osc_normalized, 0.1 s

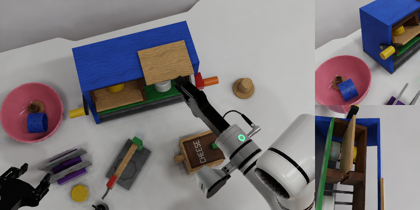R 425 -63 197, 92 35 -14, 13 5 99, 23. L 339 273 172, 51 -43 -74, -65 -76 0, 47. Camera 179 64 947, 28 -9 -96, -30 -95 0

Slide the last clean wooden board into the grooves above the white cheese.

[0.003, -0.004, -0.032, 0.020, -0.031, 0.004, 0.23, 0.000, 0.000, 0.000, 0.000, 0.000, 0.000, -0.52]
